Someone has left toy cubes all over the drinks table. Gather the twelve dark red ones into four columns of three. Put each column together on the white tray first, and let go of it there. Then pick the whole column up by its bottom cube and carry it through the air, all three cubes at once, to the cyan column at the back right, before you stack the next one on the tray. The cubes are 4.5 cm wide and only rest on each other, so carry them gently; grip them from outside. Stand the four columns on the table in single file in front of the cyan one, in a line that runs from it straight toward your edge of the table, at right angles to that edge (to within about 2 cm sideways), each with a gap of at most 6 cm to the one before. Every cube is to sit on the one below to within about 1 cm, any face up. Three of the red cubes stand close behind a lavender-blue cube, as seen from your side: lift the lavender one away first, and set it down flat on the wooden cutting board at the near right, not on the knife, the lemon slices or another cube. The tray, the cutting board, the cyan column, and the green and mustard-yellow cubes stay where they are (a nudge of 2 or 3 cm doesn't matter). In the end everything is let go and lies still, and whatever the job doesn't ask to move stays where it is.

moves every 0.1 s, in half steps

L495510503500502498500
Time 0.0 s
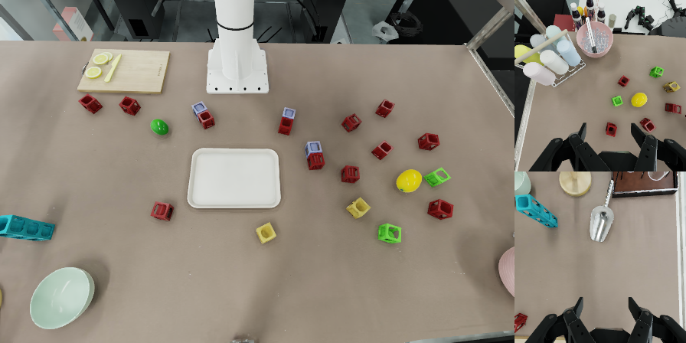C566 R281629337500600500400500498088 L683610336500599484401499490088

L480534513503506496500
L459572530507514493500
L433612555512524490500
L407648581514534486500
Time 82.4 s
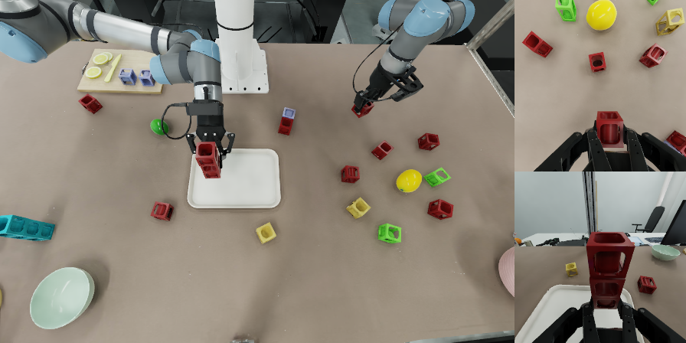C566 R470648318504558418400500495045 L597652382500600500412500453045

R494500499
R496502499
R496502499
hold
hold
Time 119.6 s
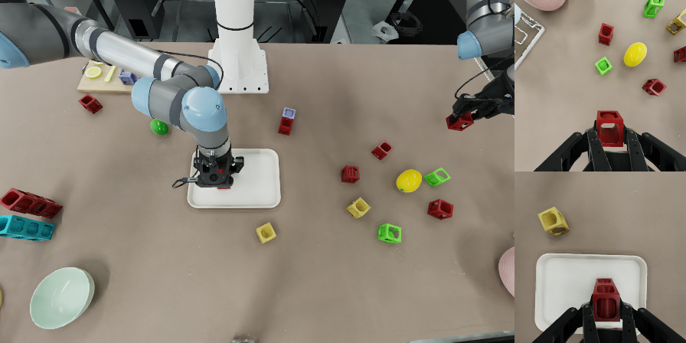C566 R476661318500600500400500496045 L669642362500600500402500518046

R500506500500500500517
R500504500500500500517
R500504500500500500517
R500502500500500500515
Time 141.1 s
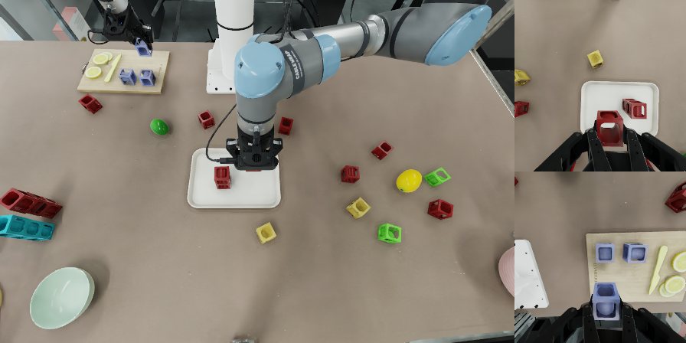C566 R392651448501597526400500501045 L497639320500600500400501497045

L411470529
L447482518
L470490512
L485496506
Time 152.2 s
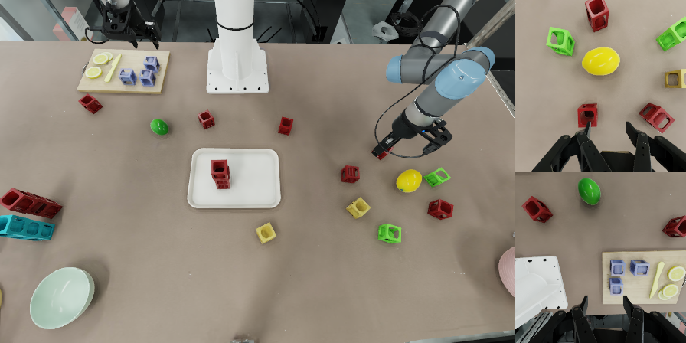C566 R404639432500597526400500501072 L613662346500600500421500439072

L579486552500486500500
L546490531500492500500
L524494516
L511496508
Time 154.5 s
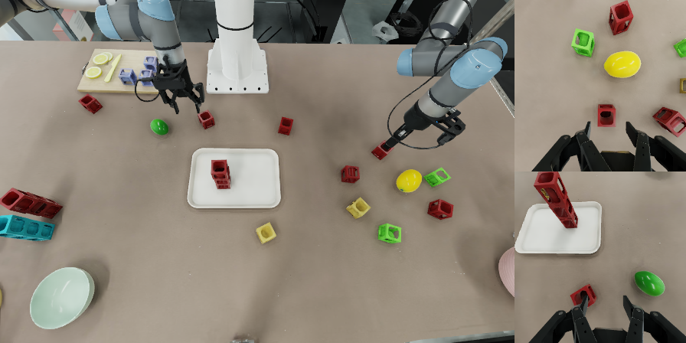C566 R444661375506595470400505496072 L620660351500600500424500435072

R631472303451498505500
R634452298449500504500
R632440299450500507500
R608442332459500506500
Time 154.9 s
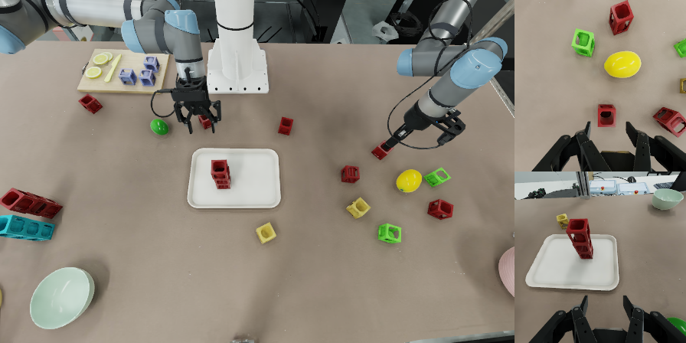C566 R459657351504587451400502495072 L621660351500600500424500435072

R576454384471500504500
R545470430481500503500
R524482463490500500500
R513492482
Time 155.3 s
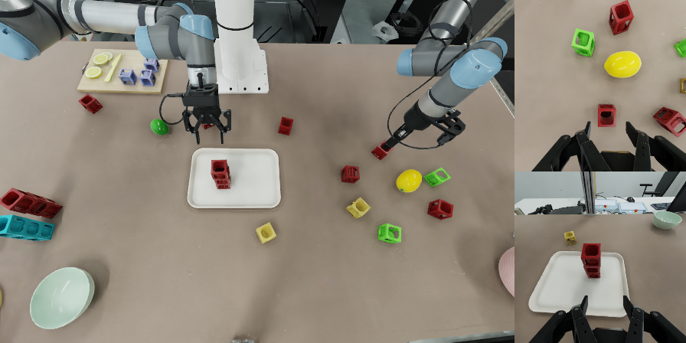C566 R466653341503582443400500495072 L621660352500600500424500435072

R507496491
R505496497
R502498498
hold
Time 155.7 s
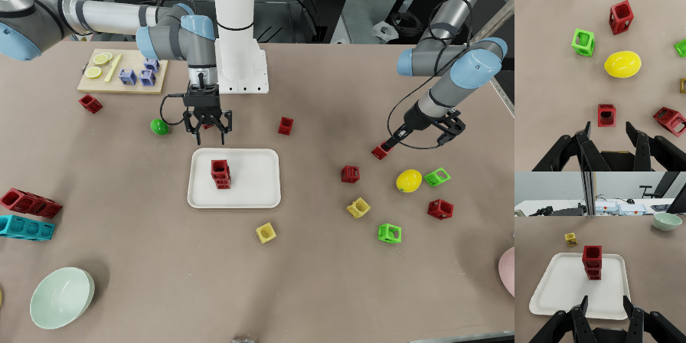C566 R467653340503582442400500495072 L621660352500600500424500435072

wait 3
R505508495496500501500 L500504500
R508516487492500501500 L500510500
R513524482486500500500 L500514500
R517530478484500500500 L500518500
R520534477482500499500 L498518500
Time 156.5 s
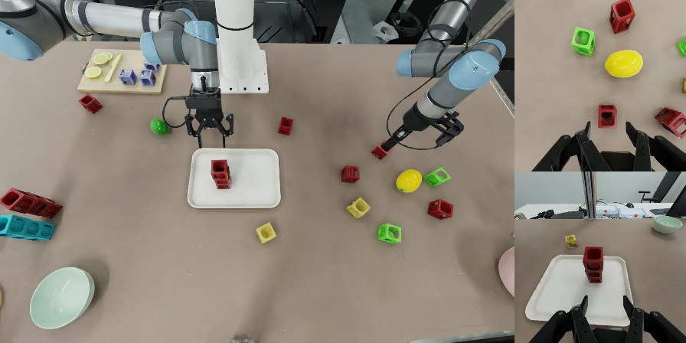C566 R468655337503579438400500495072 L621662352500600500424501436072

R520534475480500499500 L498520500
R520536475480500499500 L498520500
R520536475480500499500 L498520498
R520536475480500499500 L498520498
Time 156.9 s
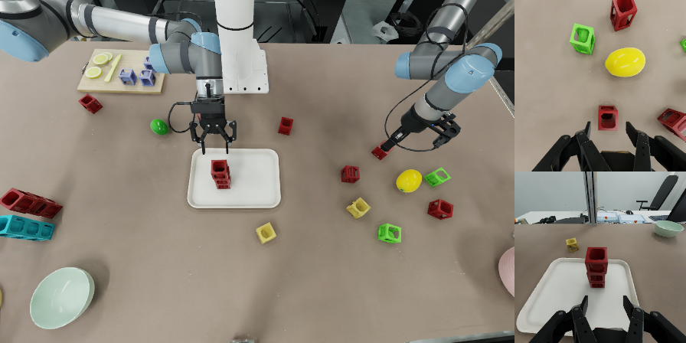C566 R470659334503573432400500495072 L621664352500600500424501436072

R520534475480500499500 L498520498
R520534475480500499500 L498520500
R520534477480500499500 L498520500
R520534477480500499500 L498520500
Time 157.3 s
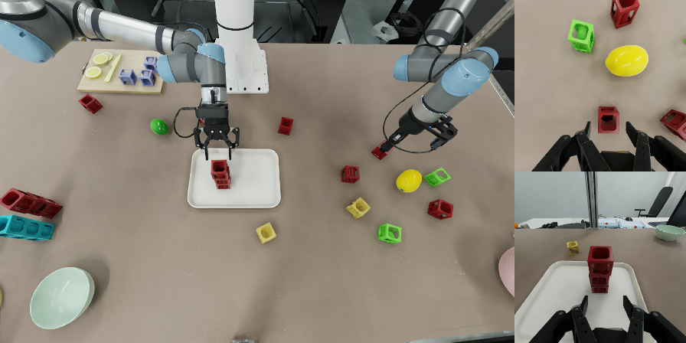C566 R472663331504567426400500495072 L621667352500600500424501436072

R520536477480500499500 L498520500
R520536475480500499500 L498520500
R520536475480500499500 L498520498
R516534472484500500500 L498520498
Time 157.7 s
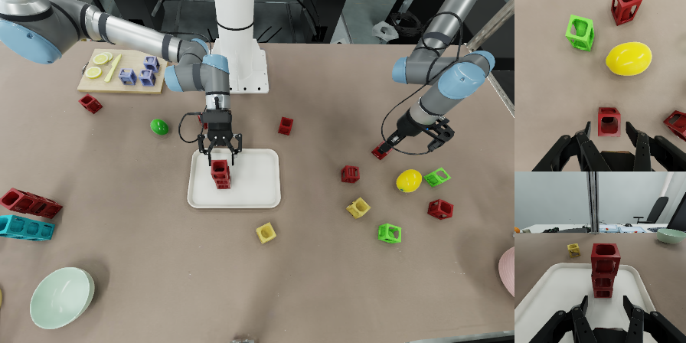C566 R474667327504561421400500495072 L621669352500600500424501436072

R512532472488500498500 L498520498
R509530469494500499500 L498520498
R505528466 L498520500
R504528462 L498520500
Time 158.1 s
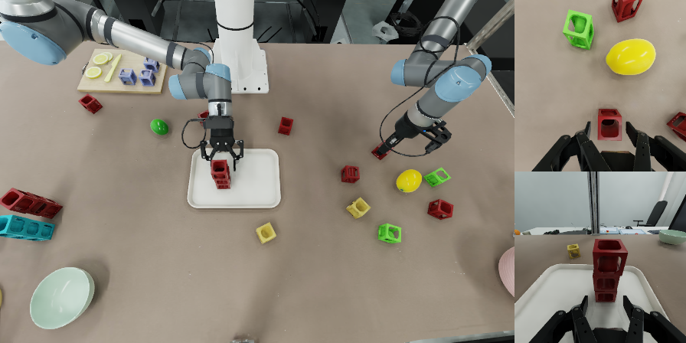C566 R476671324504558418400500495072 L621672352500600500424501436072

R502528462 L498520500
R501526464500500500488 L498522498500500502488
R503522468500500500488 L498524498500500502488
R501514480500500500488 L498516498500500502488
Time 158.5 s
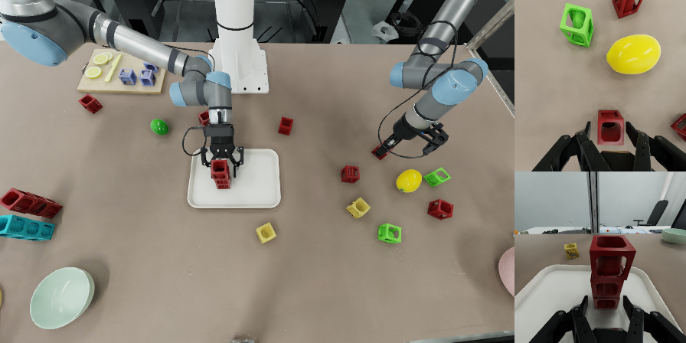C566 R476674319504558418400500495067 L621674352500600500424500436069

R502508490 L498508500
R501504496500500500460 L498504500500500500460
R500500500500500500460 L498500500500500500460
R500500500500500500460 L498500500500500500460
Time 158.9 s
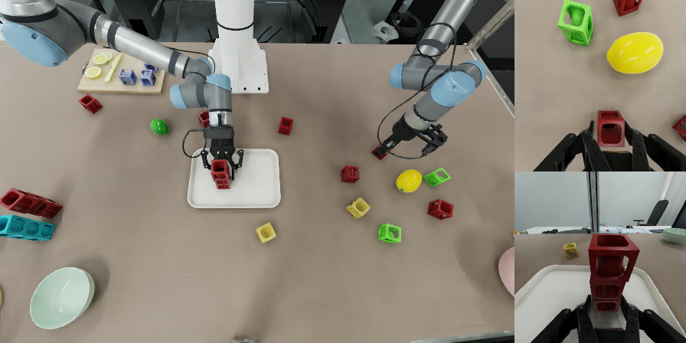C566 R476675318504558418400500495053 L621675352500600500423500436056

R500500500500500500460 L498500500500500500460
R500500500500500500460 L498500498500500500460
R500500500500500500460 L498500498500500500460
R500500500500500500460 L498500500500500500460
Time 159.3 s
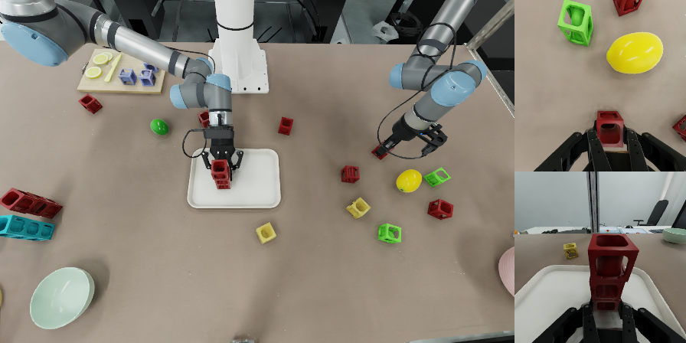C566 R476675318504558418400500495045 L621675352500600500423500436046

R500500500500500500460 L498500500500500500460
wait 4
R500490500 L500488500
R500480500 L500476500
R500470500 L500466500
R500462500 L502458500
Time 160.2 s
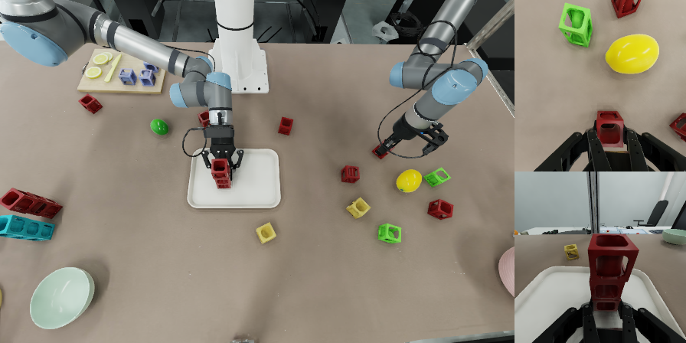C566 R476673318504558418400500495045 L620673352500600500423500436046

R498460500 L502454500
R498458500 L502452500
R498458500 L502452500
R498458500 L502450500
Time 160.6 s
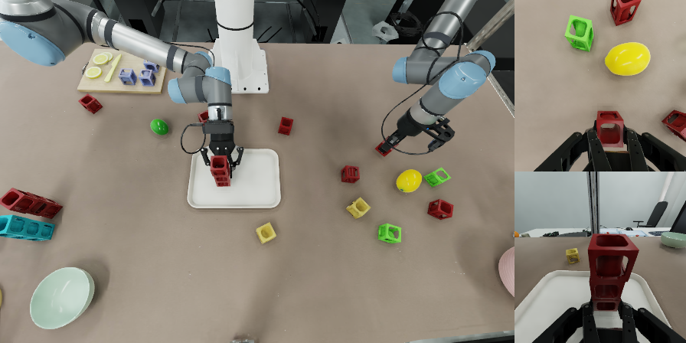C566 R476668318504558418400500495045 L620668352500600500423500436046

R494458499 L500450500
R490460500 L498450500
R484462500 L494452499
R478464499 L492452499
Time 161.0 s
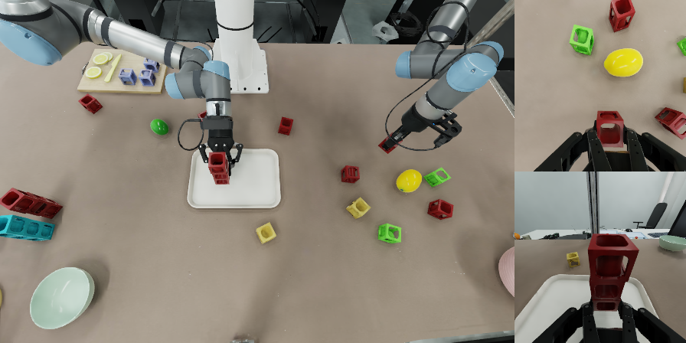C566 R475663318504558418400500495045 L620662352500600500423500436046

R474466498 L490452498
R472466498 L488452498
R472468498 L488454496
R472468500 L488454496
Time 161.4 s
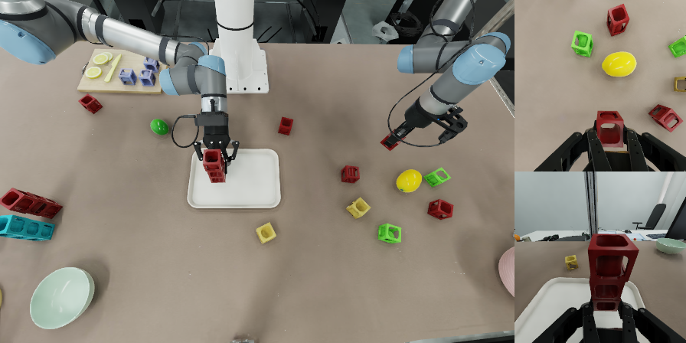C566 R472659318504558418400500495045 L619657351500600500423500436046

R472468500 L488454496
R470466499 L486452496
R470466499 L486452496
R470466497 L486452496
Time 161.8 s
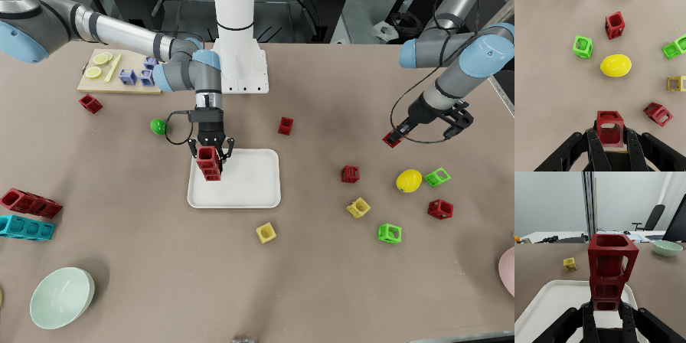C566 R469655318504558418400500495045 L617651351500600501424500436046

R470466497 L486452496
R470468497 L484452496
R472468498 L484452498
R472468500 L484452498
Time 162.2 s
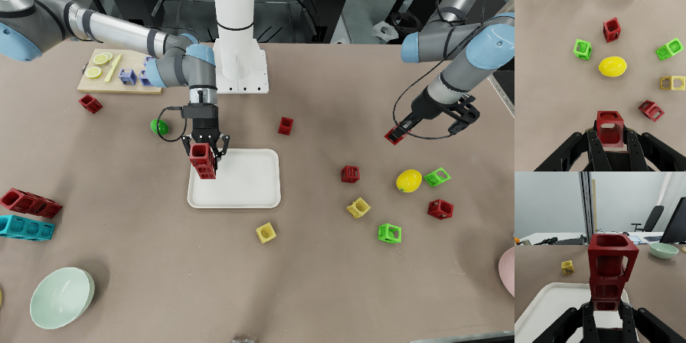C566 R466651318504558418400500495045 L616646351500600501424500436046

R478474499 L488462498
R484482500 L492474499
R490490500 L496484497
R494494501 L498490498
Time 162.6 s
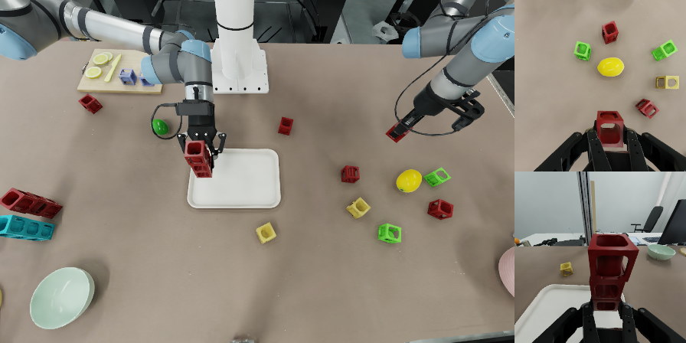C566 R464648318504558418400500495045 L615643351500600501424500436046

R496498499 L498494498
L498496500
hold
hold
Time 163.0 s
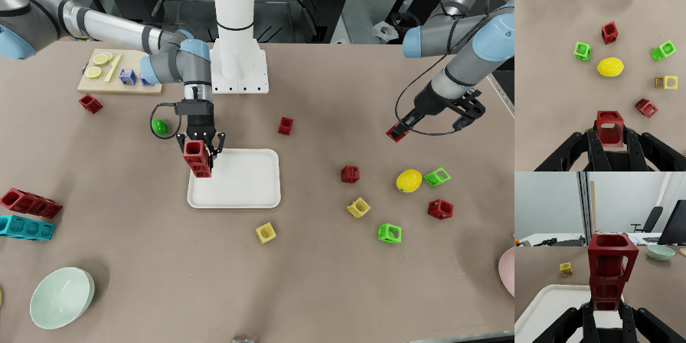C566 R463648318504558418400500495045 L614642350500600500423500436046

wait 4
R483506495500502500490
R431520486500508500490
R353540470502518502490
R262556456502528502490
R289546462502524500490
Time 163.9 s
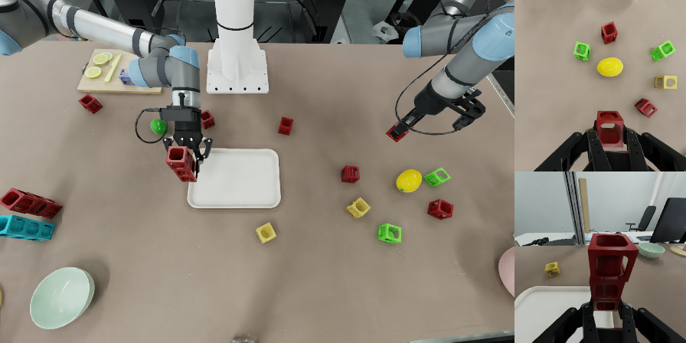C566 R449652315499558418400499501045 L614642350500600500423500436046

R225550458502532500490
R290534470502526500490
R223532472500534500490
R284520481500526500490
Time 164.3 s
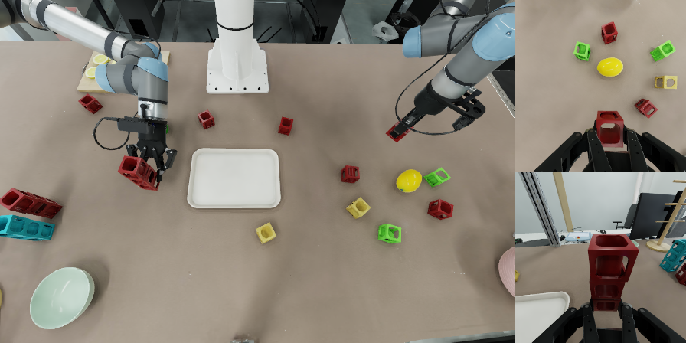C566 R419658310489558420401499513045 L614642350500600500423500436046

R217516485500534500490
R281508493500526500490
R223500500500534500490
R287498504500528500490
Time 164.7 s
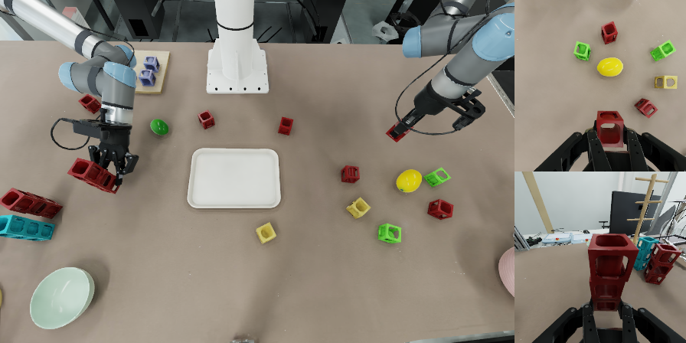C566 R389659309479558422403499525045 L614642350500600500423500436046

R243488514498534500490
R227480523496536499490
R280480523496530497490
R292476527496528497490
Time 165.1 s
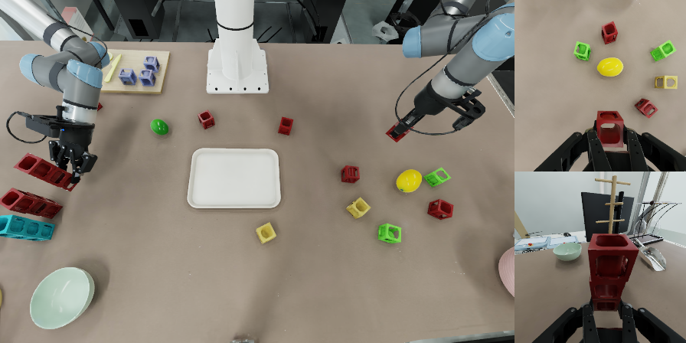C566 R359658311468558425408499538045 L614642350500600500423500436045

R341478524498522498490
R390482520498516500490
R431488514500510500490
R464492509
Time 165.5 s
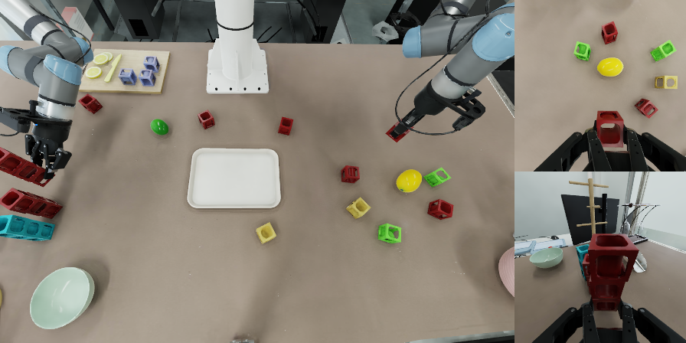C566 R344656313463557427411500545045 L614642350500600500424500436045

R483496504
R491498503
R496498501
hold
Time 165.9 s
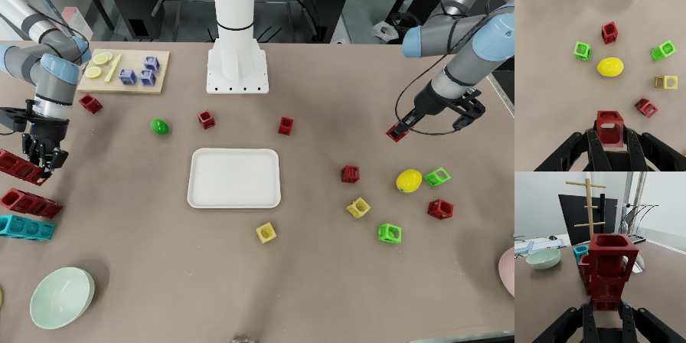C566 R342656313462558427411500546045 L614642350500600500424500436045

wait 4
L493504493500502500490
L471516475500508500490
L435534448500514500490
L389552418500524498490
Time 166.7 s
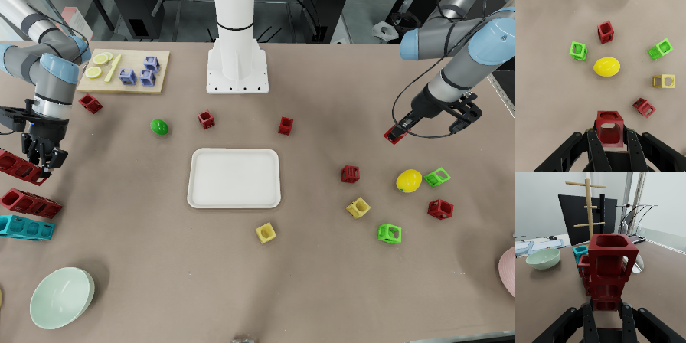C566 R342655313462558427411500546045 L611644348500600500422500438045

L334568392500532498490
L279578373500540498490
L313562399500532498490
L271560396500538498490
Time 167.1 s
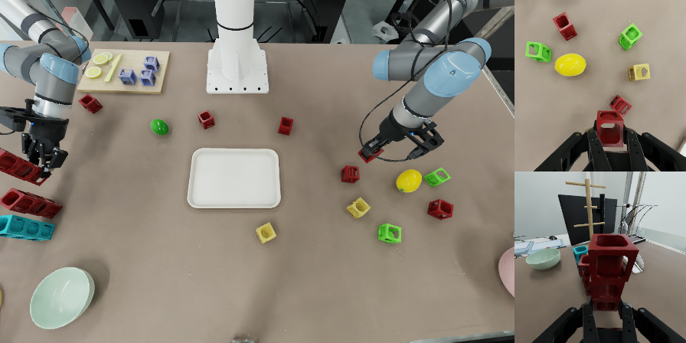C566 R342655313462558427411500546045 L590652334501600500414501449045

L230554402500542500490
L277542424500534500490
L230534429500538500490
L297522453500528500490
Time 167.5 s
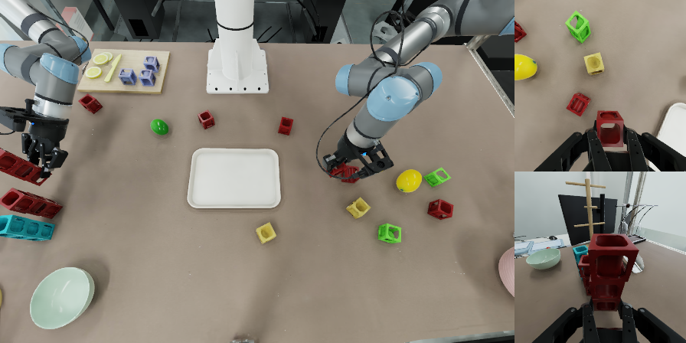C566 R342655313462558427411500546045 L561658324501600500407501463045

L250512456502534500490
L210500466502538500490
L259496476502532500490
L231484485500534502490
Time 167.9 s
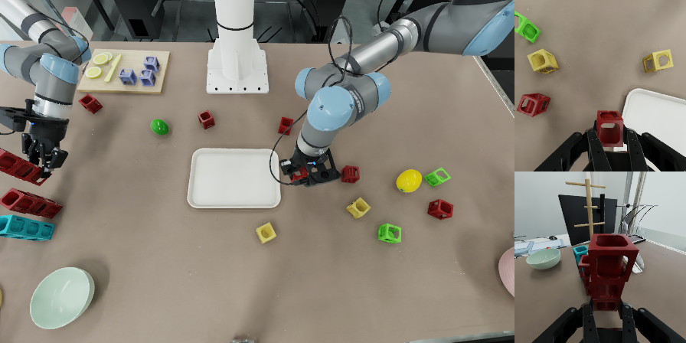C566 R342655313462558427411500546045 L531659319501600501403501477045

L229472499500534502490
L287476504500526502490
L290468513500526502490
L315466516500522502490
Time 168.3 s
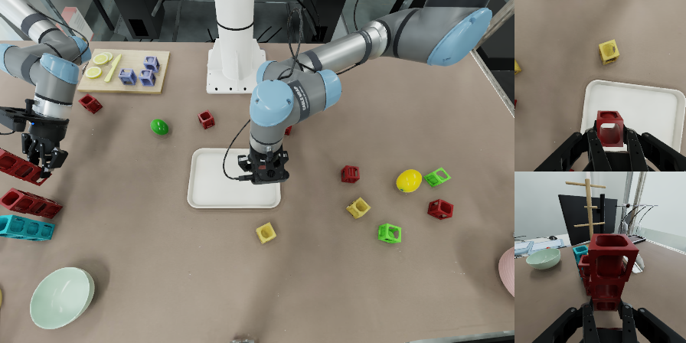C566 R342655313462557427411500546045 L503656319500600501401500488045

L350470516500518500490
L393476512500514500490
L434486508500508500490
L465492505
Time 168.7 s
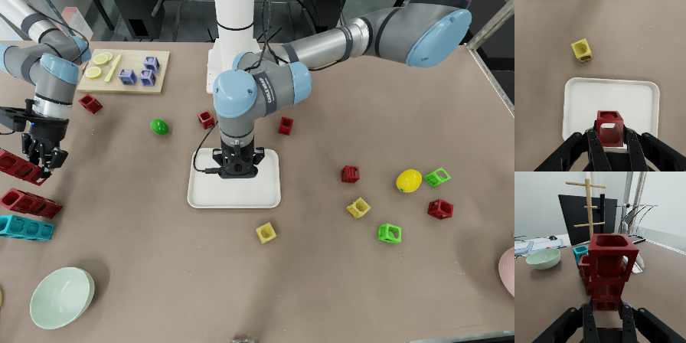C566 R342655313462557427411500546045 L488653320500600501400500495045

L483496504
L491498503
L496498501
hold
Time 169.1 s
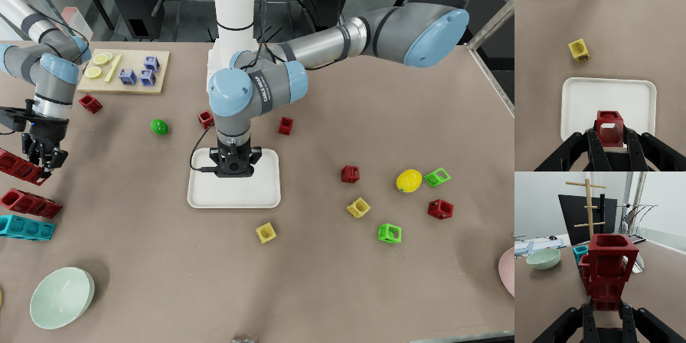C566 R342655313462558427411500546045 L487652321500600501400500495045

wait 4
R500512498 L496510499
R501524496 L490518498
R501534496 L484526496
R501540494 L479530495
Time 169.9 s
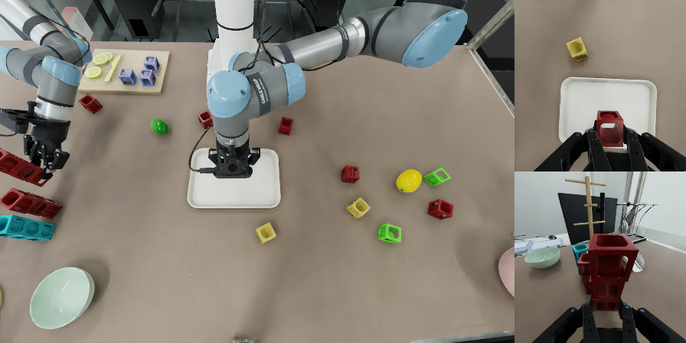C566 R342658313462558427411500546045 L486654321500600501400500495045

R501544494 L477532494
R501546494 L477532494
R501546494 L477532494
R501546494 L477532494
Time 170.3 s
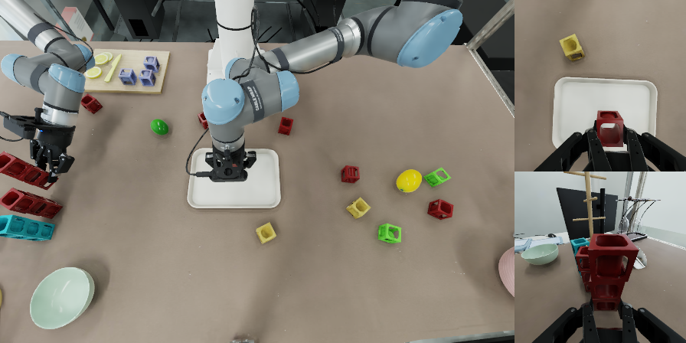C566 R342663313462558427411500546045 L483658320500600501400500495045

R501546494 L477534494
R501546492 L477534494
R501548492 L477534494
R501548494 L477534494
